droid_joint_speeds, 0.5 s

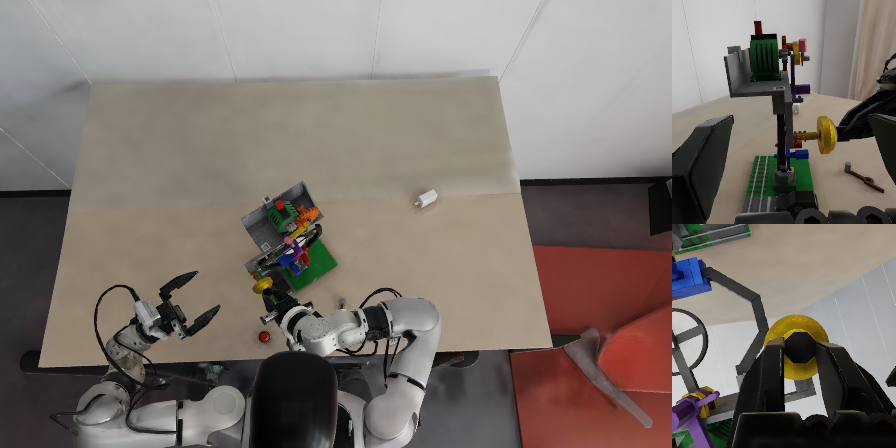R joints -84 -36 66 -38 -57 -7 66, 238 94 183, 59 62 -52, -59 77 25, 17. L joints -75 117 -122 -17 -109 -60 -66, 227 212 241, 62 -77 13, -78 -63 -1, 78. Camera 26 -43 1092, 38 1 -92, 4 -100 1

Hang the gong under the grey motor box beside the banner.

[-0.01, 0.02, 0.00, 0.05, 0.00, -0.01, -0.03, 1.00, 0.00, 0.00, 0.00, 0.00, 0.00, 0.00, 0.00, 0.02]
